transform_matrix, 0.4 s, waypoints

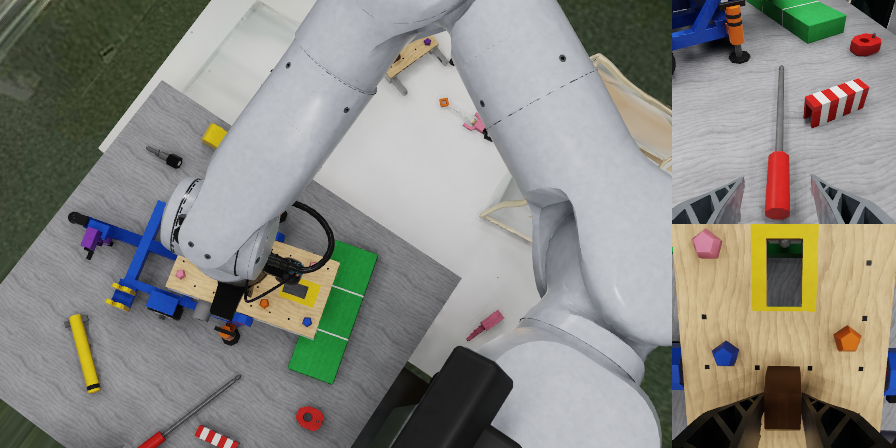R 309 -60 256, 0 1 -100, -26 96 1, 16. L 312 223 176, -24 -81 -53, -96 28 0, 33. Camera 124 22 1240, 13 -19 -97, -83 -56 0
right matrix: -0.965 -0.263 -0.003 0.309 -0.263 0.965 0.011 -0.060 0.000 0.011 -1.000 0.256; gripper: 0.016
left matrix: -0.144 -0.960 -0.238 0.312 -0.510 0.278 -0.814 0.223 0.848 0.004 -0.530 0.176; gripper: 0.033

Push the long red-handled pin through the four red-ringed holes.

right matrix: -0.965 -0.263 -0.003 0.309 -0.263 0.965 0.010 -0.060 0.000 0.010 -1.000 0.256; gripper: 0.000
left matrix: -0.156 -0.951 -0.266 0.306 -0.501 0.308 -0.808 0.195 0.851 0.007 -0.525 0.145; gripper: 0.034
